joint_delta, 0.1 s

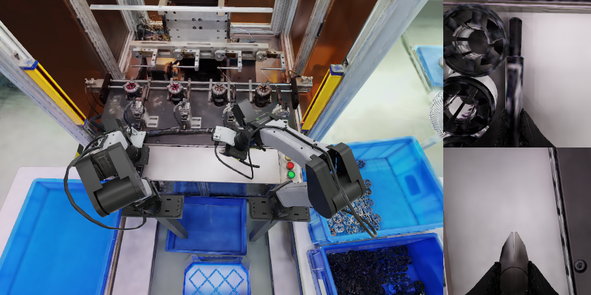R joints 32 72 41 -41 -21 -47, 185 -37 87, 7 45 -89, 99 -15 0, 21. L joints 30 70 27 -38 9 29, 173 288 15, 20 -7 -98, -2 -100 7, 10. Camera -199 -24 856, 46 1 -89, 3 -100 0

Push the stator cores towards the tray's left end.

R500500500500499500479 L504497507498487501490
